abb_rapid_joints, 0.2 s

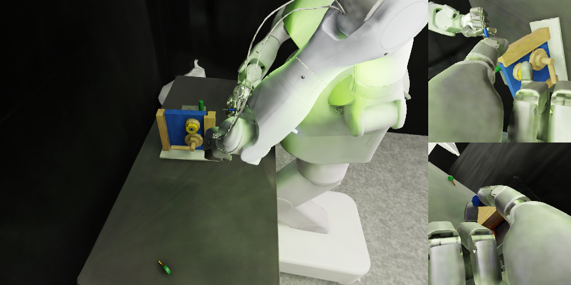R joints 70 -72 -11 119 20 2 -8, 330 -75 197, 7 97 22, -10 -21 97, 9, tips -46 -82 194, -44 -98 194, -29 -73 101, -9 -76 96, 11 -84 87. L joints 166 -13 -108 118 -7 7 39, 349 186 284, -36 -60 -72, 89 1 -45, 31, tips -46 76 196, -45 116 195, -23 80 98, -2 81 92, 15 86 84. Camera 364 727 826, 4 -70 -72, -100 -5 0
T_ROB_R: MoveAbsJ [70.1,-72.5,-10.7,119.4,20.4,2.2,-8.3], vmax, fine, tool0;
T_ROB_R: g_MoveTo 9.2;
T_ROB_R: Set_thumb [-45.7,-82.5,193.7];
T_ROB_R: Set_index [-44.4,-98.3,193.5];
T_ROB_R: Set_middle [-29.1,-73.4,100.8];
T_ROB_R: Set_ring [-8.9,-76.5,95.9];
T_ROB_R: Set_little [10.6,-84.5,87.0];
T_ROB_L: MoveAbsJ [165.6,-12.8,-108.0,118.1,-6.8,7.4,39.4], vmax, fine, tool0;
T_ROB_L: g_MoveTo 31.3;
T_ROB_L: Set_thumb [-45.7,76.2,195.9];
T_ROB_L: Set_index [-45.2,115.8,195.2];
T_ROB_L: Set_middle [-23.1,79.9,98.1];
T_ROB_L: Set_ring [-2.3,81.1,92.4];
T_ROB_L: Set_little [14.9,85.8,84.0];

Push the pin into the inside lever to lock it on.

T_ROB_R: MoveAbsJ [69.4,-72.3,-11.0,118.7,22.0,0.6,-7.7], vmax, fine, tool0;
T_ROB_R: g_MoveTo 0.0;
T_ROB_R: Set_thumb [-45.8,-82.3,193.7];
T_ROB_R: Set_index [-44.7,-99.1,193.9];
T_ROB_L: g_MoveTo 34.0;
T_ROB_L: Set_thumb [-45.6,76.3,195.9];
T_ROB_L: Set_index [-45.1,115.6,195.1];
T_ROB_L: Set_middle [-23.1,80.0,98.0];
